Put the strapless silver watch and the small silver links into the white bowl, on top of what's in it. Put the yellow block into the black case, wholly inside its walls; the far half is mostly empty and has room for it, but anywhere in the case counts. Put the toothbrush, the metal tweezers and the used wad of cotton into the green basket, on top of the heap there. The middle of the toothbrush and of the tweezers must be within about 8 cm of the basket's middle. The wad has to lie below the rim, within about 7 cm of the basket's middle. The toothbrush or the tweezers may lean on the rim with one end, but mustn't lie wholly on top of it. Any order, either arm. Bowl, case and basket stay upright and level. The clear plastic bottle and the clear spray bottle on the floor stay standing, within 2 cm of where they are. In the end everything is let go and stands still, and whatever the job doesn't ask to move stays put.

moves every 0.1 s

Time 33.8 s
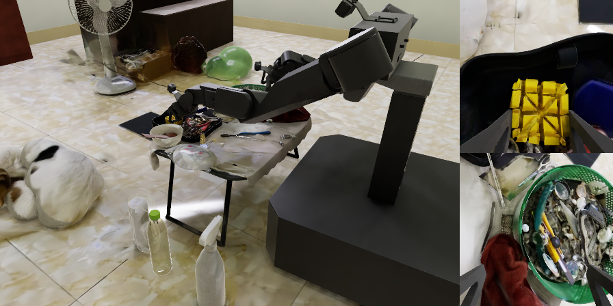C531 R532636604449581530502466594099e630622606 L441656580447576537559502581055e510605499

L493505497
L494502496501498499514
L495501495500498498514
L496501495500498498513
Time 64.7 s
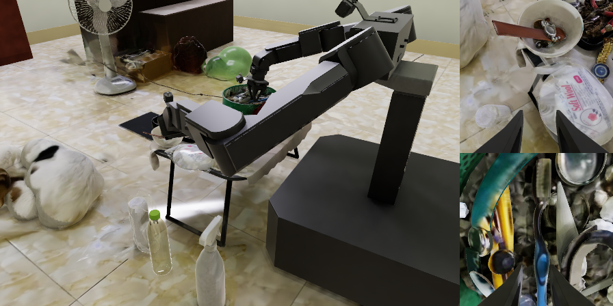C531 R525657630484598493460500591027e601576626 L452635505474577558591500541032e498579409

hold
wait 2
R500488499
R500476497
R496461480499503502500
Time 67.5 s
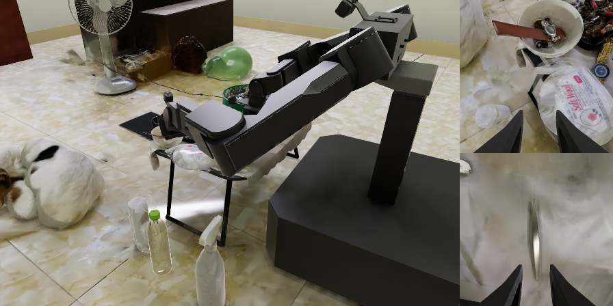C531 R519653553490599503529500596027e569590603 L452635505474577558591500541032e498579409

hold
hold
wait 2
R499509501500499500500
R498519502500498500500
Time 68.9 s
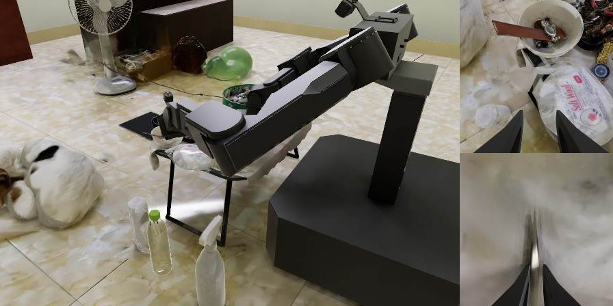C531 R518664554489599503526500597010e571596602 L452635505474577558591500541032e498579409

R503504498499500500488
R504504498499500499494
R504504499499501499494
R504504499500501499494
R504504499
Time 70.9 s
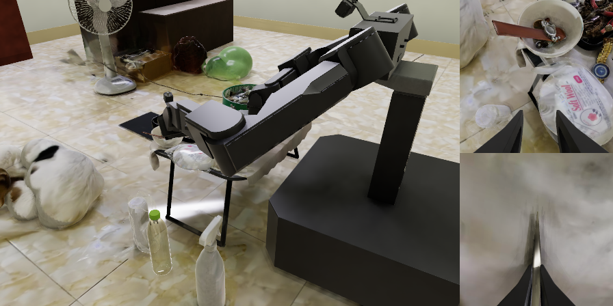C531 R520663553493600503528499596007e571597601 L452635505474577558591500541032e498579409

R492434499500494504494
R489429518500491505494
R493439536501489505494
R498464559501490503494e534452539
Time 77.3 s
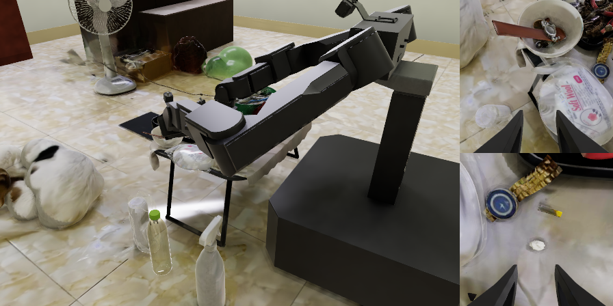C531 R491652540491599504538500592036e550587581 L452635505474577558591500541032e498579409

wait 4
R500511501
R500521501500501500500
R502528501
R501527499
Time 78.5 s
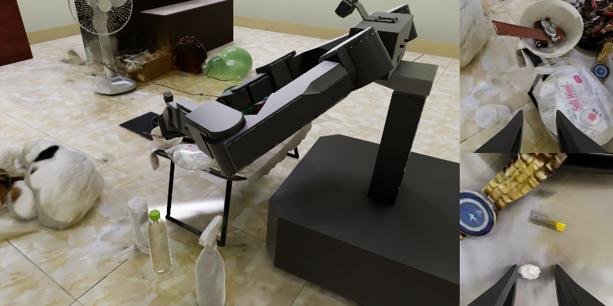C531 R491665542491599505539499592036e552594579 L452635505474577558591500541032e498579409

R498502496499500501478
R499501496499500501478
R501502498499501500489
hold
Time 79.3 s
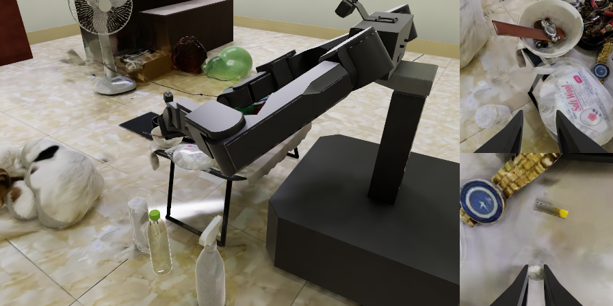C531 R492661540492600504540500592014e551592579 L452635505474577558591500541032e498579409

R495479501
R497488502
R498492502
R498492502
R497492501
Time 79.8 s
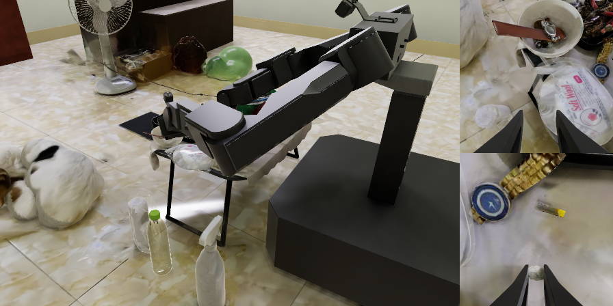C531 R492658540491599504540500592014e551591580 L452635505474577558591500541032e498579409

R497492501
R497494501
R499496501
hold
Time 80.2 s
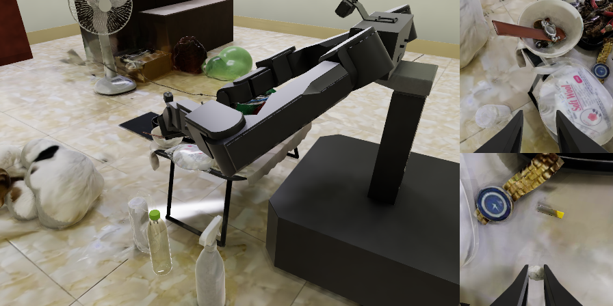C531 R492657541490599504539500592014e551590581 L452635505474577558591500541032e498579409

hold
hold
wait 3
R500488500
R500476500
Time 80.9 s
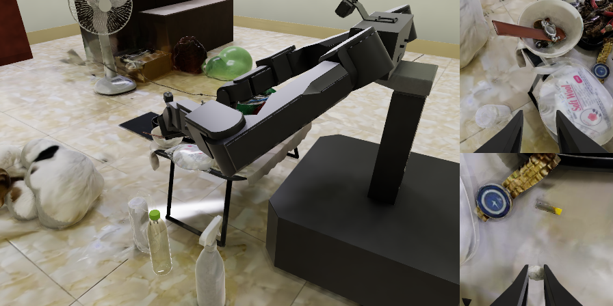C531 R492654541491600504540500592014e551587583 L452635505474577558591500541032e498579409

R501462515501496501500
R506457530501492501500
R512473553502489502500
R516492563501488502500
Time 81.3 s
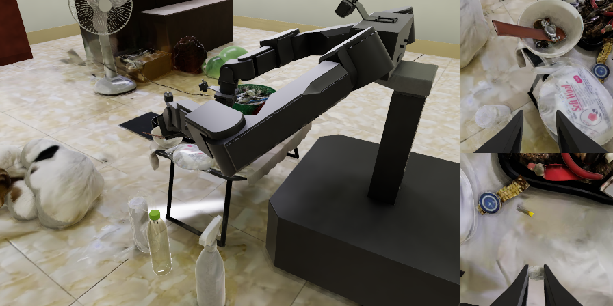C531 R493639551487599503529501596014e555576593 L452635505474577558591500541032e498579409

R522505564501487500500
R522506562501485500500
R519503559501484501500
R516500562501485501500e538483531
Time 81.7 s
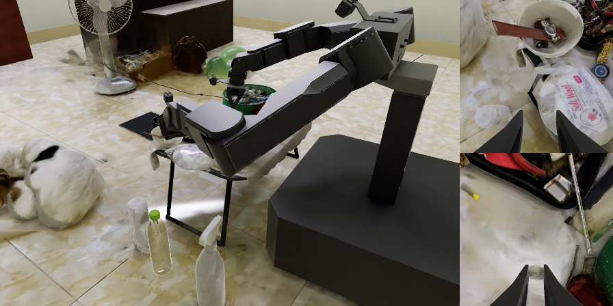C531 R501641575486599499505502600014e572573612 L452635505474577558591500541032e498579409

R516501564502486501500e537484527
R516502568502487501500
R516503571502488501500
R516504574503489501500
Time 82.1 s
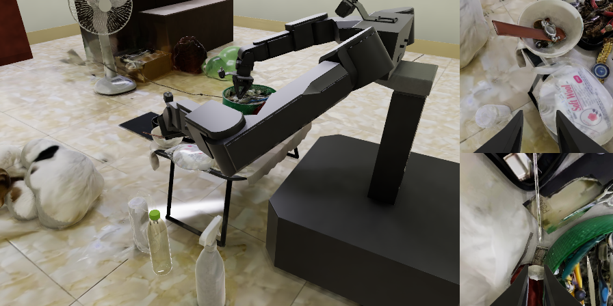C531 R508640600484598493474503596014e587567622 L452635505474577558591500541032e498579409

R516504575503490501500
R517505575503492500500
R514518564503496500500
R511529552502498500500e497515498
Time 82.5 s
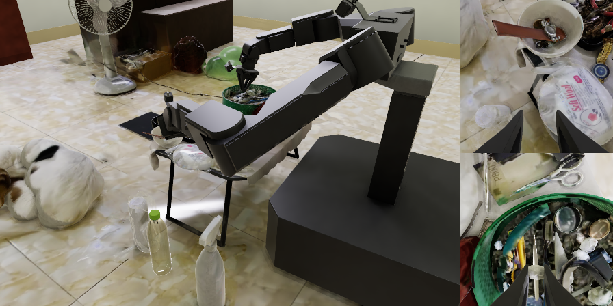C531 R513642624482598492458500591014e592565624 L452635505474577558591500541032e498579409

R509536529e493520495
R505540512500503497500
R501530498
R498521495
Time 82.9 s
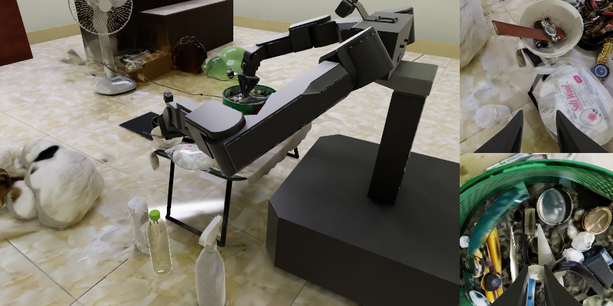C531 R514651629482598492459500591014e590570623 L452635505474577558591500541032e498579409

R502515499501500498513
R505513500501501498513
R505512499500500498508
R505511498
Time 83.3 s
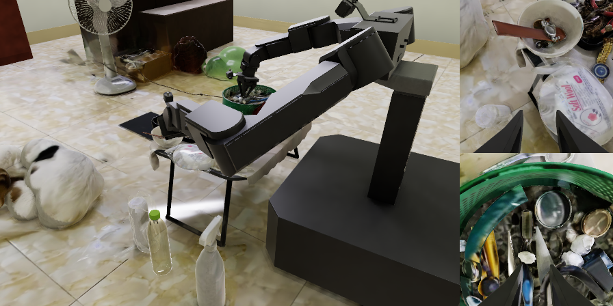C531 R513652630482598492460500592026e589570622 L452635505474577558591500541032e498579409

R505511499
R505511499
R504509499
R501504498
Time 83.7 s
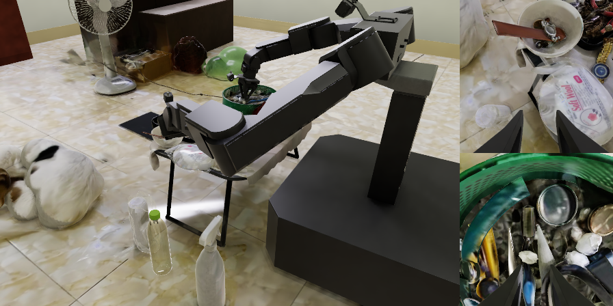C531 R515655629483598492460501592027e589571622 L452635505474577558591500541032e498579409

R500502499
hold
hold
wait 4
R501488500
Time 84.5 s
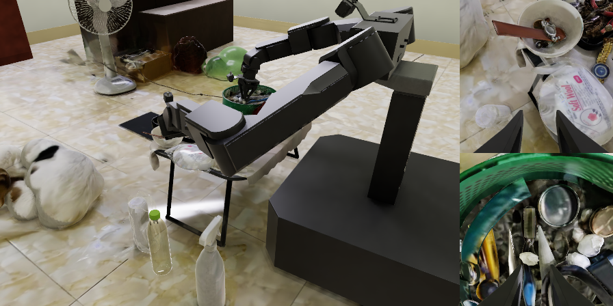C531 R515655629483598492460501592027e589572622 L452635505474577558591500541032e498579409

R501476500
R507459497498507506500
R514445500498515511500
R527452496497518515500
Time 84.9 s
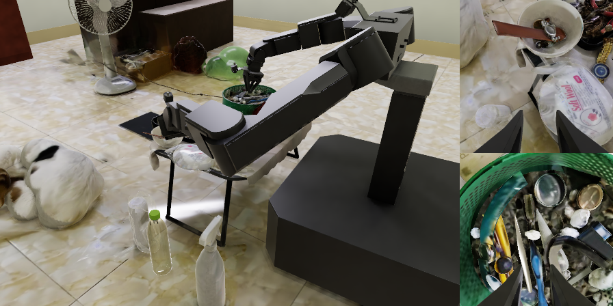C531 R520644631477597496477499597027e602567627 L452635505474577558591500541032e498579409

R529466488496519517500
R529480478496513514500
R529491477497509509500
R520492483498506506500e532505501
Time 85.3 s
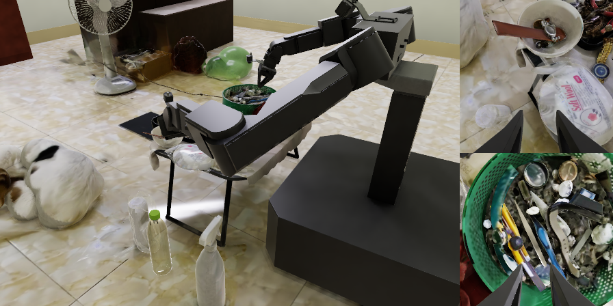C531 R531638627461592501500499600027e622566630 L452635505474577558591500541032e498579409

R513489488498503505500e524503500
R506491495499501504500
R503492499
R501492502
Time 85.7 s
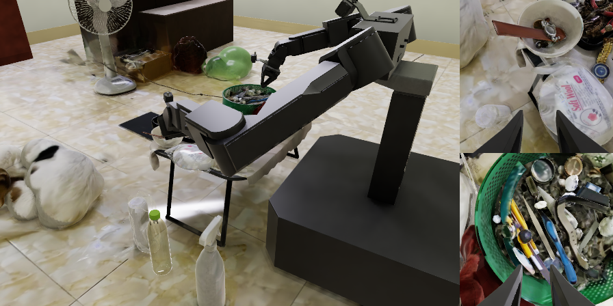C531 R534638625459591500501500600027e627567630 L452635505474577558591500541032e498579409

R500493501
R500493502
R500493502
R501495502
R501497501
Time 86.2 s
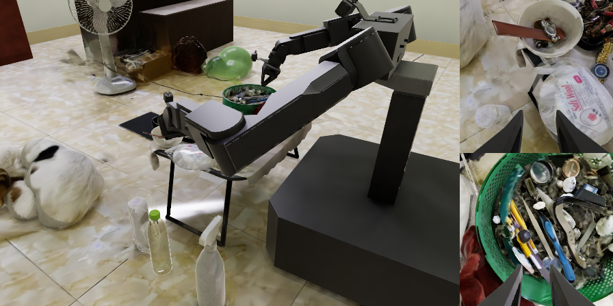C531 R534637625458591501501500600027e627567631 L452635505474577558591500541032e498579409

R500498500
R499498500
hold
hold
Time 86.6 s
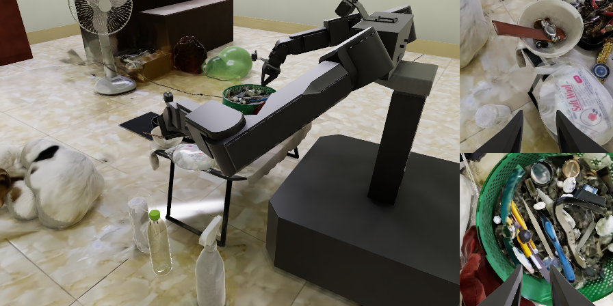C531 R534636625458591500501500600027e628567631 L452635505474577558591500541032e498579409

hold
hold
hold
hold
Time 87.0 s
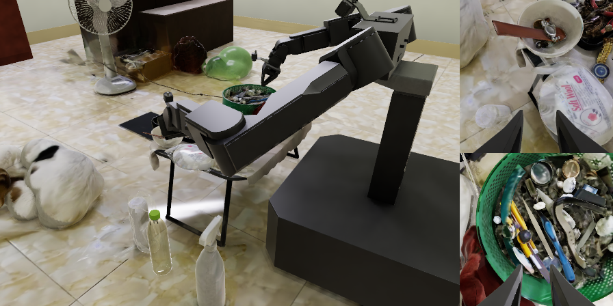C531 R534636625458591500501500600027e628567631 L452635505474577558591500541032e498579409

hold
hold
hold
hold
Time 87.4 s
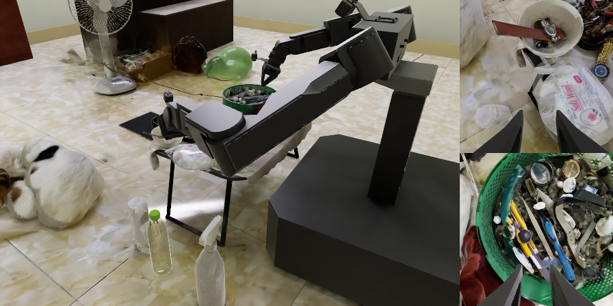C531 R534636625458591500501500600027e628567631 L452635505474577558591500541032e498579409

done
